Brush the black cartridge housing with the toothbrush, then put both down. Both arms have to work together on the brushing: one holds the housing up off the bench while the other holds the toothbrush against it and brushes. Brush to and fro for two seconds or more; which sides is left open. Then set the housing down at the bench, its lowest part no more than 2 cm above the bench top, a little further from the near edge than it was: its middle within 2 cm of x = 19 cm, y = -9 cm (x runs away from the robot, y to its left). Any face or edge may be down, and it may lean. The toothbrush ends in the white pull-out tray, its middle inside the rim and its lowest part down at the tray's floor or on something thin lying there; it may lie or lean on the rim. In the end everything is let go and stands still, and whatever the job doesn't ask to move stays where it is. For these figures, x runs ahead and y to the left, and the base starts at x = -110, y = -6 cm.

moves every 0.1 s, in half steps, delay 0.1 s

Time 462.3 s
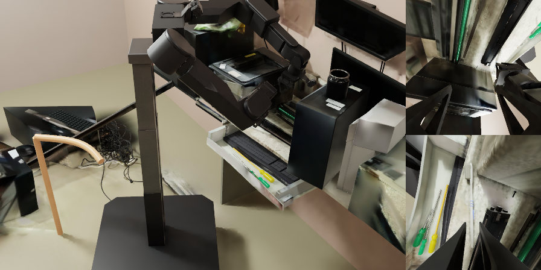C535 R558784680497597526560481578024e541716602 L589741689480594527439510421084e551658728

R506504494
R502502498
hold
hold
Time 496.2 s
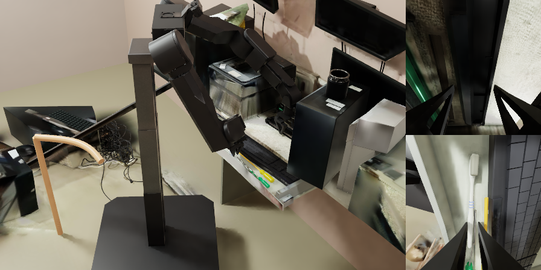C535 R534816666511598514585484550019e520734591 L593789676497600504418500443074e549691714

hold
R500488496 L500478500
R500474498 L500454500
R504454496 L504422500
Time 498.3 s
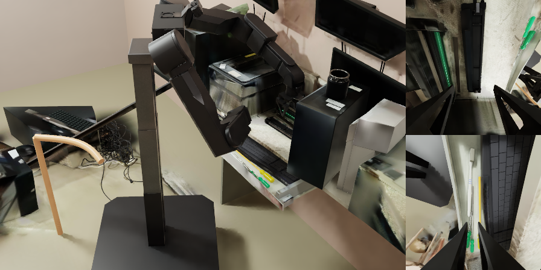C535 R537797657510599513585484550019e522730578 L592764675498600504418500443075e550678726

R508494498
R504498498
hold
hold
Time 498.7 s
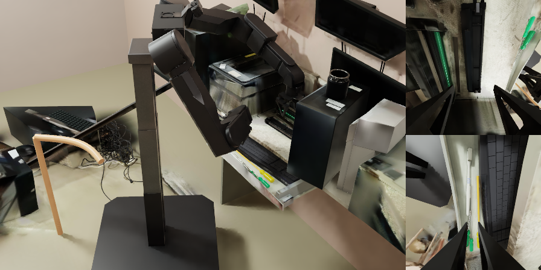C535 R538796657511599513585484550019e522730578 L592764675497600504418500443075e550678726

hold
hold
hold
hold
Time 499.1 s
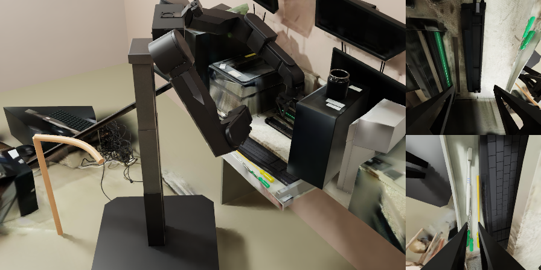C535 R538796657511599513585484550019e522730578 L592764675497600504418500443075e550678726

hold
hold
hold
hold
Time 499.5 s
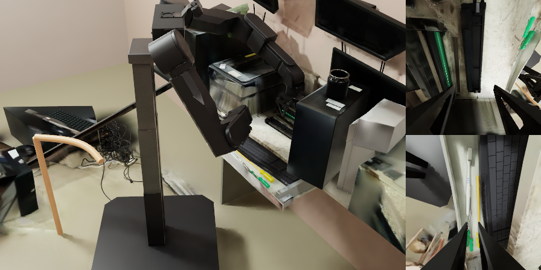C535 R538796657511599513585484550019e522730578 L592764675497600504418500443075e550678726

hold
hold
hold
hold
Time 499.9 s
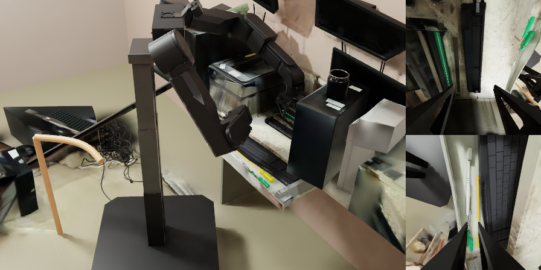C535 R538796657511599513585484550019e522730578 L592764675497600504418500443075e550678726

done
